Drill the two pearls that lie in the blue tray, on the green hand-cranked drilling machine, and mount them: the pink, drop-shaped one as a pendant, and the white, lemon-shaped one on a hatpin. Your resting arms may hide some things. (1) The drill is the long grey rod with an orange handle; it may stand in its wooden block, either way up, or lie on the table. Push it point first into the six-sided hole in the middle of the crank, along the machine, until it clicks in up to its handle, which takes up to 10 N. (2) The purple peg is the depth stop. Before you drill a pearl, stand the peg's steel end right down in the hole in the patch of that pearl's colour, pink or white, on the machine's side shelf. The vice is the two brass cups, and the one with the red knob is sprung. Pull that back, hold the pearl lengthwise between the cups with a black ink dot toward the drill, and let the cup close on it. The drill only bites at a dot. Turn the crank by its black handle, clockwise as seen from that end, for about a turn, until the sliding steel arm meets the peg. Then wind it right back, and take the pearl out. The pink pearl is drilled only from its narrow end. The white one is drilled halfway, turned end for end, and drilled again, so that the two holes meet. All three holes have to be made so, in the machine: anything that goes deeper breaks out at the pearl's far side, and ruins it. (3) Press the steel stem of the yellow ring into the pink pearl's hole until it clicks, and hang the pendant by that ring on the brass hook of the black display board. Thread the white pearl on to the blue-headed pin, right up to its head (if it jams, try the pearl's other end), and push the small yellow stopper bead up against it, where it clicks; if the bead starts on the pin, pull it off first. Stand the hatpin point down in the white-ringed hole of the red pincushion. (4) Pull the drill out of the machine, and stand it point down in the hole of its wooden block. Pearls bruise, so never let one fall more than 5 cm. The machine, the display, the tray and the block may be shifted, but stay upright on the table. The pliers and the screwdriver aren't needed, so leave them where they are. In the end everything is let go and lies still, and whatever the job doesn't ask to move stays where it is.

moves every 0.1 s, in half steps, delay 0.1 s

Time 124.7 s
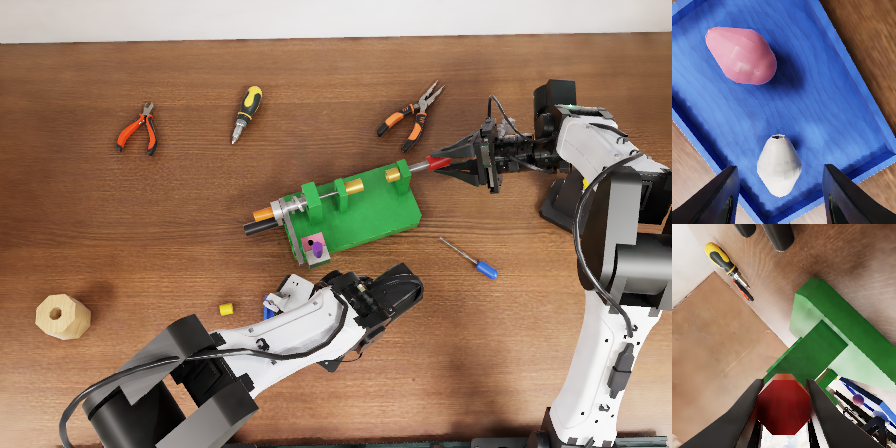C569 R539699353409541510523569432022 L493714287478596515554499584043

R549522521503512486490 L491510506
R548522520503512486490 L491508506
R549522521503512486490 L492506503
R549522521503512486490 L492504503
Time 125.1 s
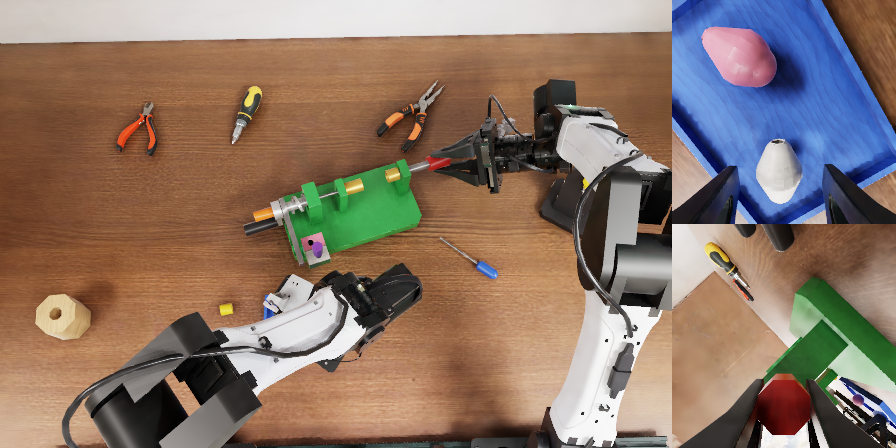C569 R539699353409541510523569432022 L493715287478596515554499584043

R548522520503512486490 L493504504
R548522520504512484490 L494504503
R548522520503512486490
R548522520503512486490
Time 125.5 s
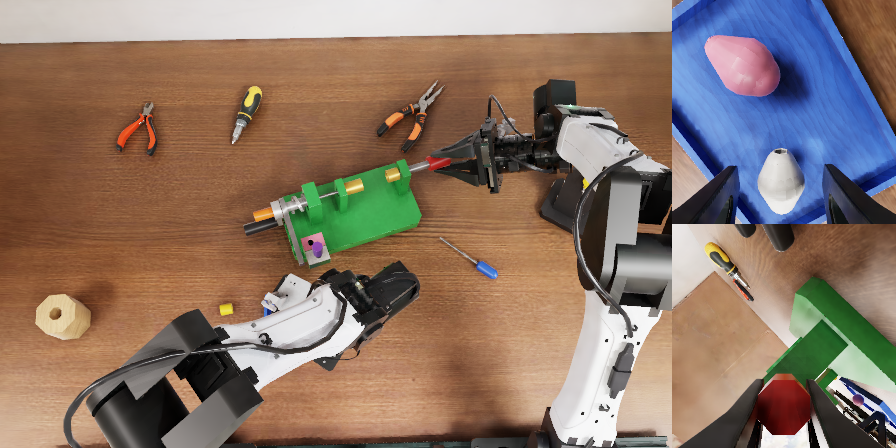C569 R539699353409541510523569432022 L492715288477596514552500585043

R548522520503512486490
R549522521503512486490
R548522520503512486490 L500500500500500500466
R548522520503512486490 L500500500500500500466
R548522520503512486490 L500500500500500500486
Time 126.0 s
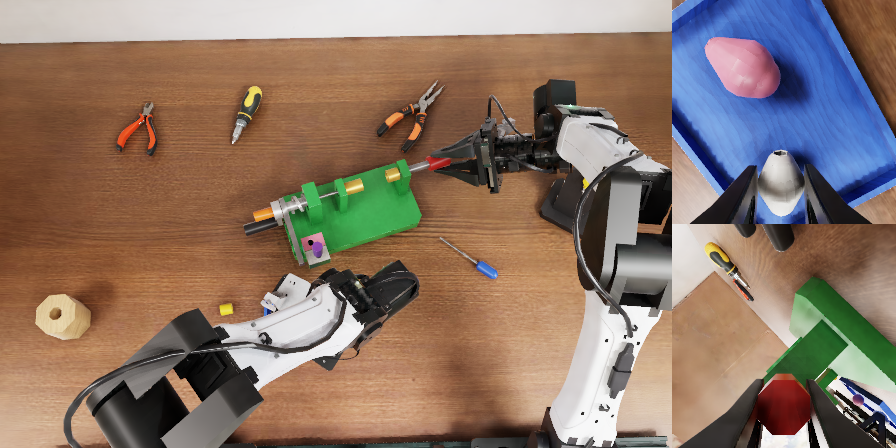C569 R539699353409541510523569432022 L492715288477596514552500585023

R548522520503512486490 L500500500500500500489
R549522521503512486490 L500500500500500500489
R548522520503512486490 L500500500500500500489
R548522520503512486490 L500500500
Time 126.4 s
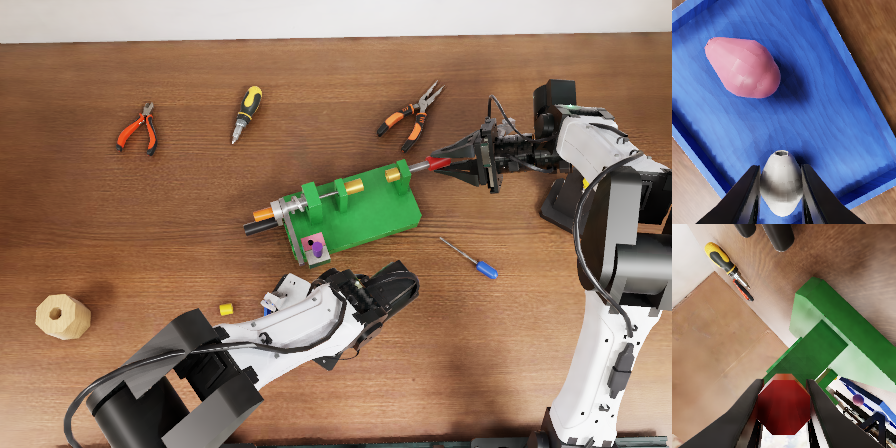C569 R539699353409541510523569432022 L492715288477596514552500585021

R548522520503512486490
R548522520503512486490
R548522520503512486490
R549522521503512486490
R548522520503512486490
R548522520504512484490
R549522521503512486490
R548522520503512486490 L503472503501510501490
R548522520503512486490 L503442506501520504490
R548522520503512486490 L510428516504536504490
R548522520503512486490 L527420533510546499490
R548522520503512486490 L528424537510552499490
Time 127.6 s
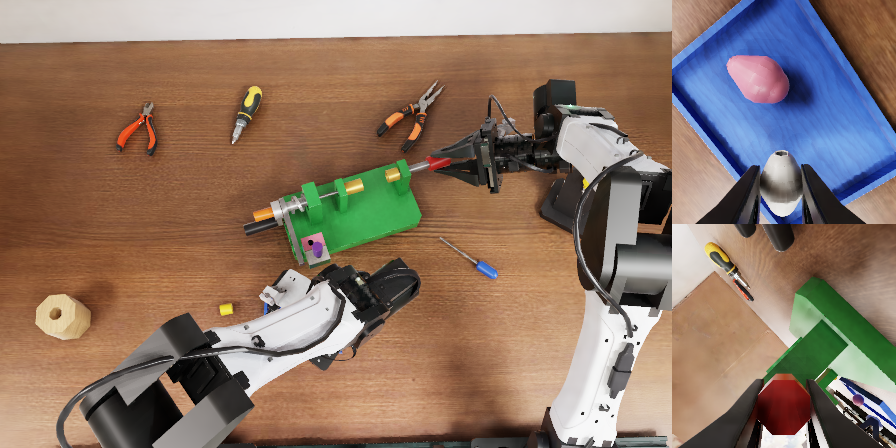C569 R539699353409541510523569432022 L491711287474596514560505580021

R548522520503512486490 L522428534508556503490
R548522520503512486490 L521430535508558503490
R548522520503512486490 L522428537510558504490
R548522520503512486490 L522430540510560504490
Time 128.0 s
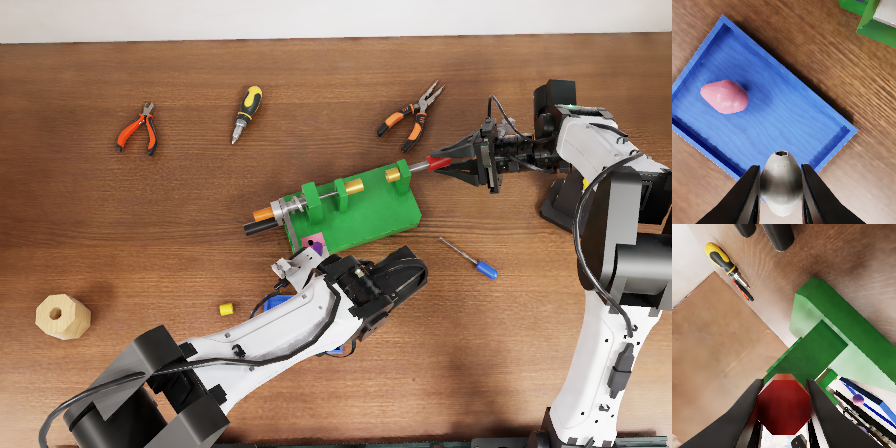C569 R539699353409541510523569432022 L493703292477595521578505562021

R548522520503512486490 L524430541510560504490
R548522520503512486490 L522434545508558506490
R548522520503512486490 L521434550508558506490
R548522520503512486490 L521442552510558507490
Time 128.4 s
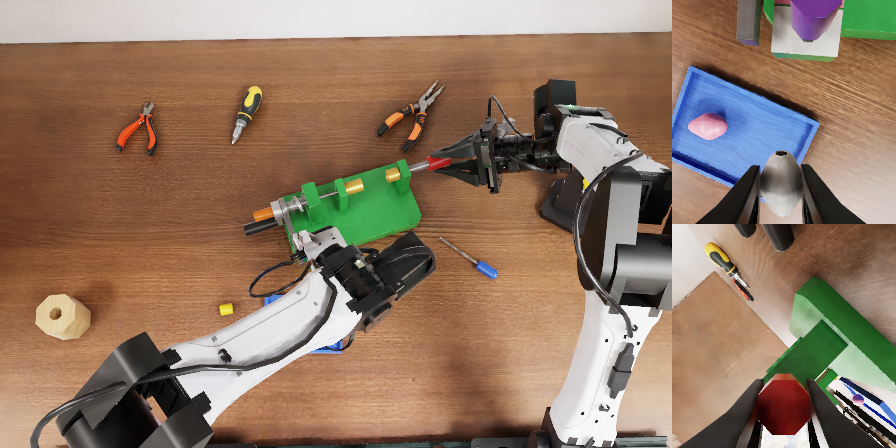C569 R539699353409541510523569432022 L496696297481594528592507538021

R548522520503512486490 L521448552510558507490
R548522520503512486490 L524454555508558509490
R548522520503512486490 L527460561510558507490
R548522520503512486490 L529468561508558509490
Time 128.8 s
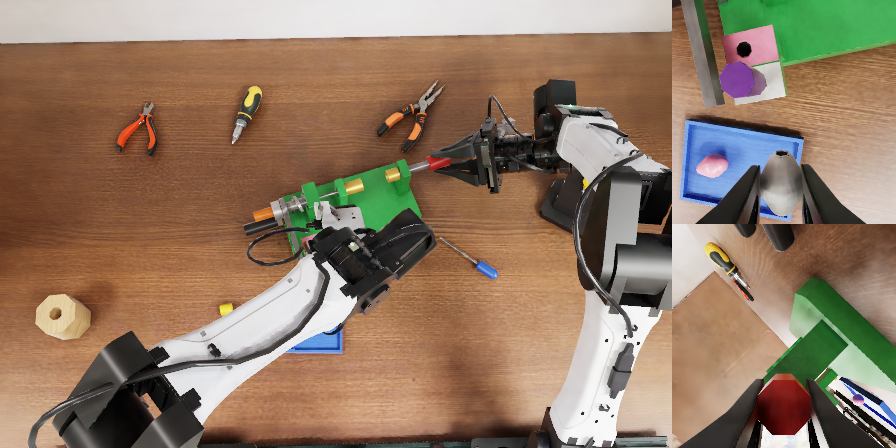C569 R539699353409541510523569432022 L499691304487593534599510512021

R548522520503512486490 L527480558507558510490
R548522520503512486490 L528484557506560511490
R548522520503512486490 L528482557504560510490
R548522520503512486490 L532482555504560507490
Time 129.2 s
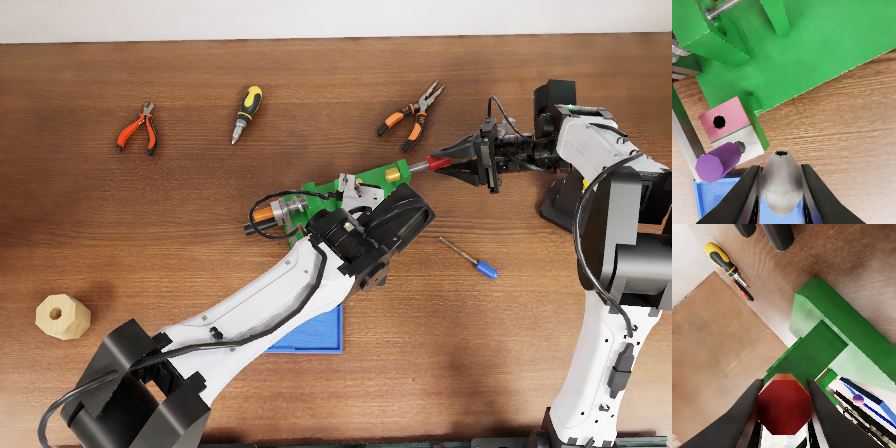C569 R539699353409541510523569432022 L502690313492591540598515486021

R548522520503512486490 L534482554504560507490
R548522520503512486490 L535482552504560507490
R548522520503512486490 L535482552504560507490
R548522520503512486490 L535482555504560507490
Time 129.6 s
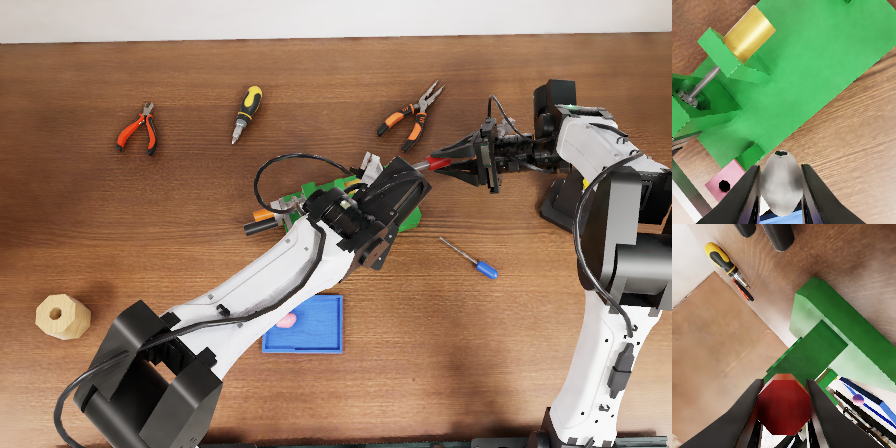C569 R539699353409541510523569432022 L505690322499591542590519460021

R549522521503512486490 L537482554504560507490
R548522520504512484490 L537482554506560506490
R548522520504512484490 L538482552506560506490
R548522520503512486490 L537480554506558506490
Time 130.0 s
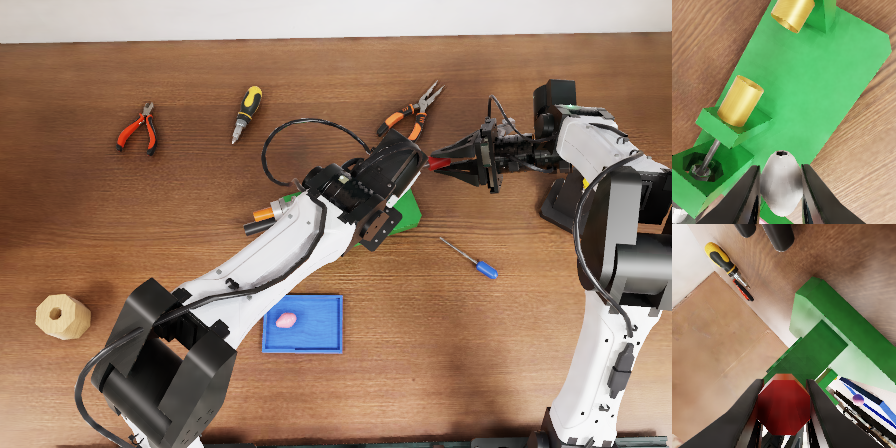C569 R539699353409541510523569432022 L508690330505591542575524438021

R548522520503512486490 L539480554504560504490
R548522520503512486490 L538480552506558503490
R549522521503512486490 L534482545506554503490
R548522520503512486490 L530484533504544501490
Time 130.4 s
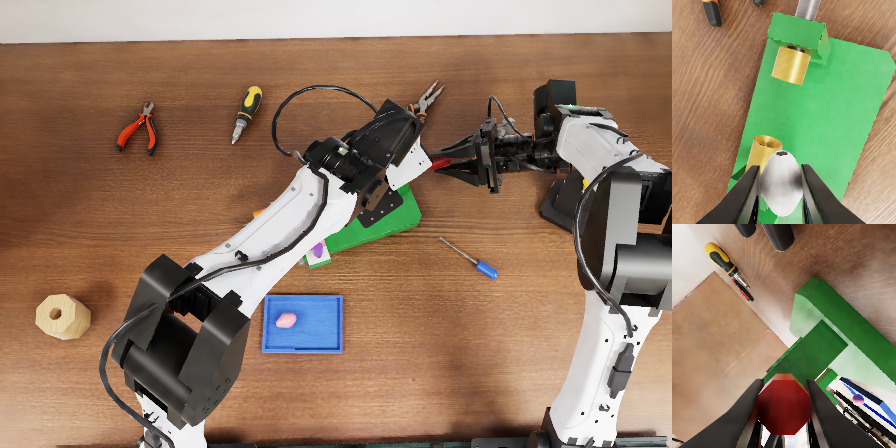C569 R539699353409541510523569432022 L511690339512591541555528421021

R548522520503512486490 L527490524503536500490
R548522520503512486490 L523496520501528499490
R549522521503512486490 L520498517501522499490
R548522520503512486490 L518498516503520497490
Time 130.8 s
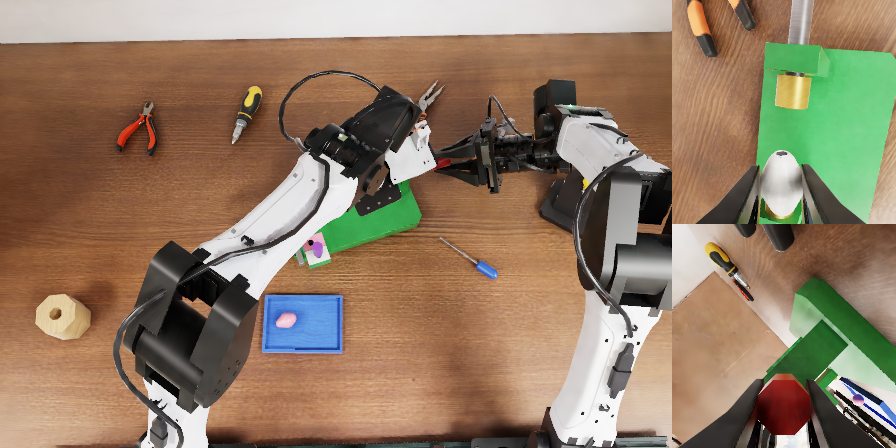C569 R539699353409541510523569432022 L513692342516591538541530414021

R548522520503512486490 L520494517501518496490
R548522520503512486490 L520492520503516494490
R548522520503512486490 L518492518503514494490
R549522521503512486490 L517490514503510494490
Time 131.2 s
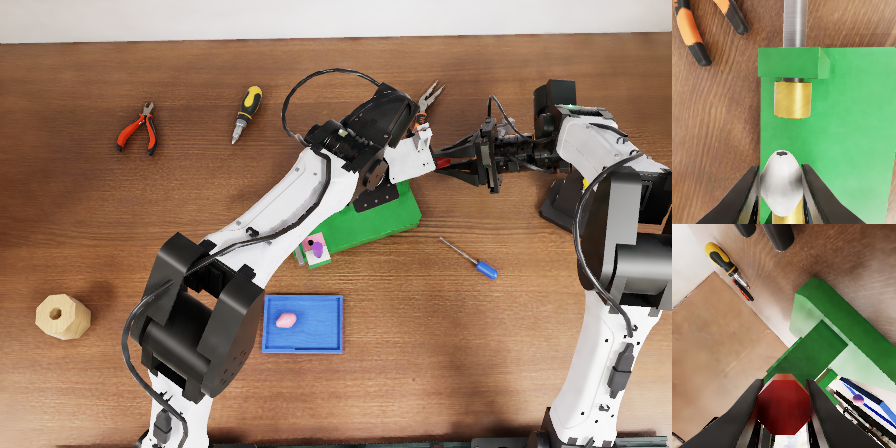C569 R539699353409541510523569432022 L513694344517592537534529411021

R548522520503512486490 L518484513504508493490
R548522520503512486490 L520480511504506493490
R548522520503512486490 L518480510504504493490
R548522520503512486490 L518480510503504492490
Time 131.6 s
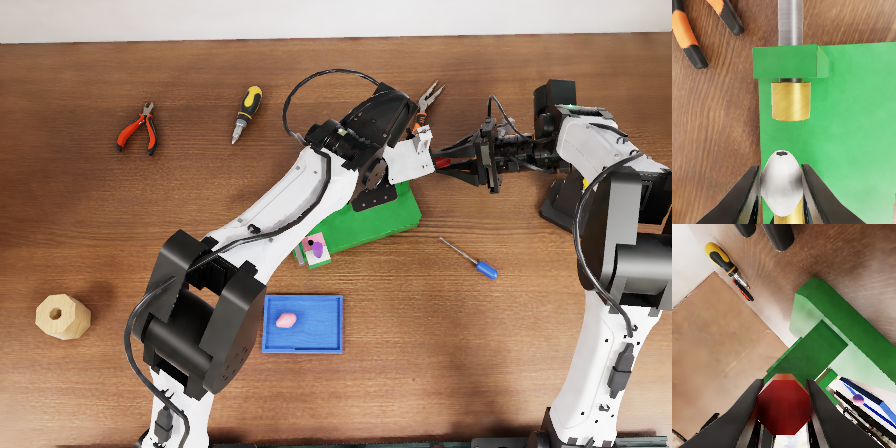C569 R539699353409541510523569432022 L513695344517592536531530410021

R548522520503512486490 L517482509503502492490
R549522521503512486490 L513484507503502494490
R548522520503512486490 L508490503
R548522520504512484490 L504494501
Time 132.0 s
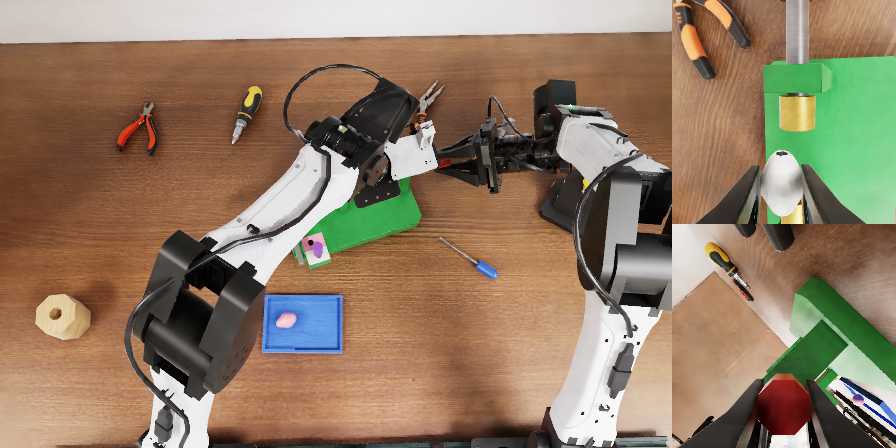C569 R539699353409541510523569432022 L515693345520591537531530410021

R548522520503512486490
R548522520503512486490
R549522521503512486490
R548522520503512486490 L499506499503500500490
R548522520503512486490 L496512499506500503490
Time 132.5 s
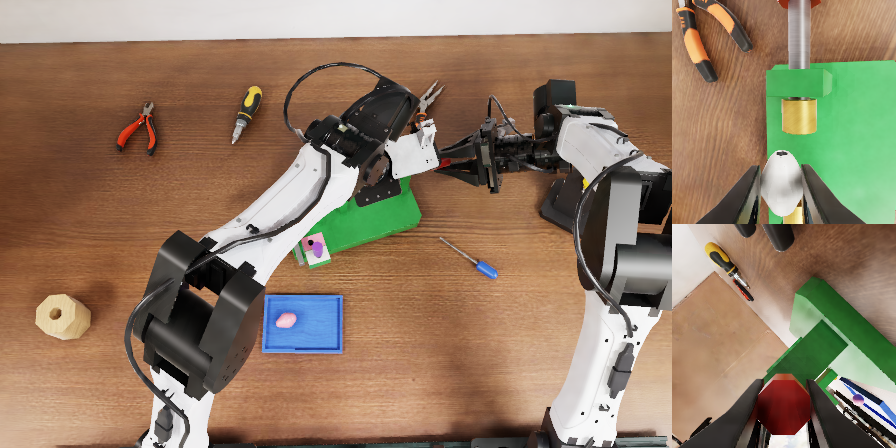C569 R539699353409541510523569432022 L515692346521590538531530410021

R548522520503512486490 L493522493
R548522520503512486490 L487530484497500508490
R548522520503512486490 L487526487496500507490
R548522520503512486490 L489528489494498508490
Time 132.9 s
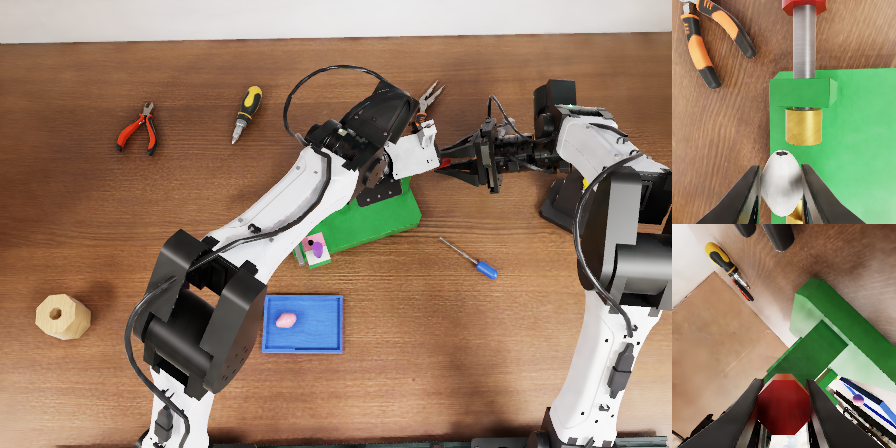C569 R539699353409541510523569432022 L516693347522589539531532410021

R549522521503512486490 L490528487494500508490
R548522520503512486490 L490532487494498508490
R548522520504512484490 L490530487494498508490
R548522520503512486490 L487530487494498508490
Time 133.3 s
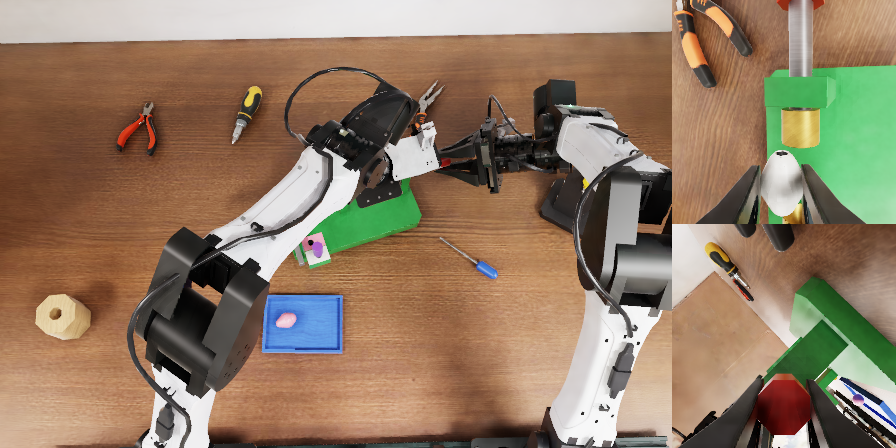C569 R539699353409541510523569432022 L516695347521590538531531410021

R548522520503512486490 L487530487494500508490
R548522520503512486490 L489526489496500507490
R548522520503512486490 L490522487496500507490
R548522520503512486490 L490522487496500507490
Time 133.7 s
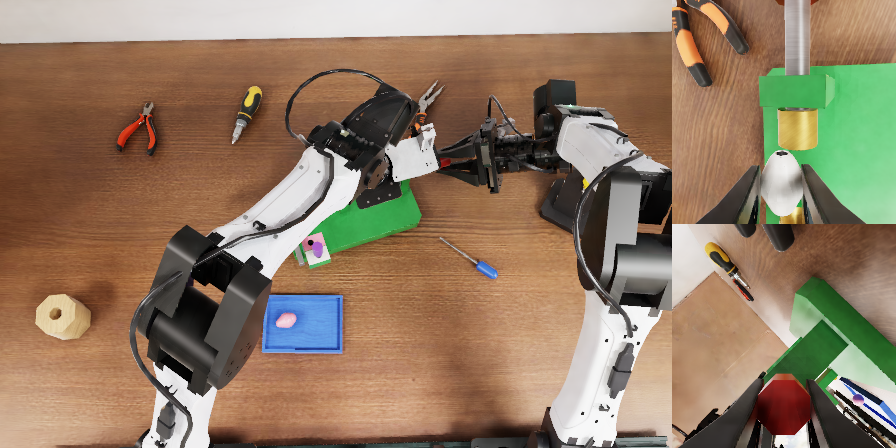C569 R539699353409541510523569432022 L516696346521590538531531410021

R548522520503512486490 L490522487496498507490
R548522520503512486490 L490522487496498507490
R549522521504512484490 L489520489496498507490
R548522520503512486490 L492514491
R548522520503512486490 L494506494
R548522520503512486490 L497502497
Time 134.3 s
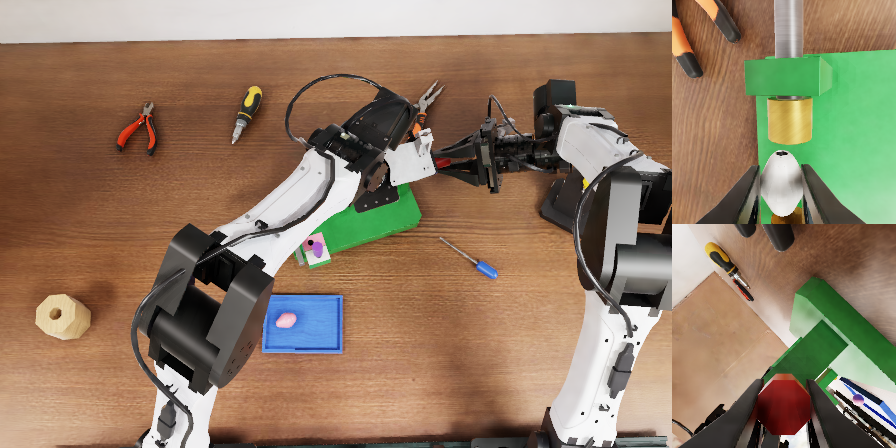C569 R539699353409541510523569432022 L514698346518591537531530410021

R548522520503512486490
R549522521503512486490
R548522520503512486490
R549522521504512484490
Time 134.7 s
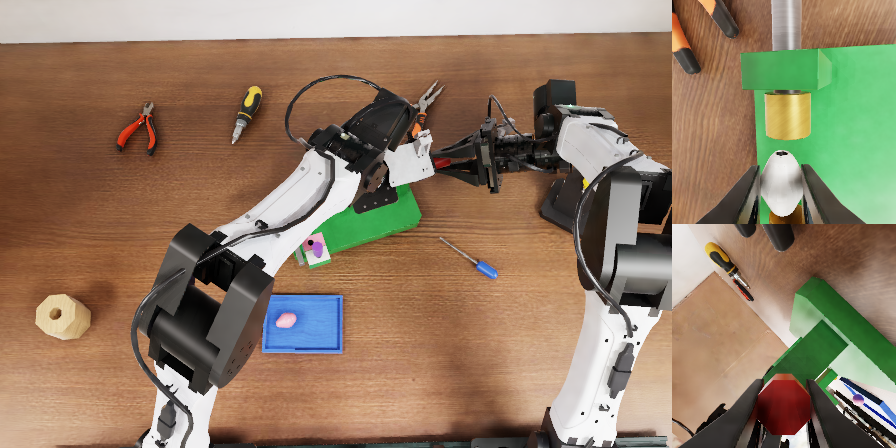C569 R539699353409541510523569432022 L514699345517592536531530410021

R540520517503512486490
R530518513504512487490
R521516510503510489490
R513514507501510487490
R508512506501510487490
R504510504501510487490
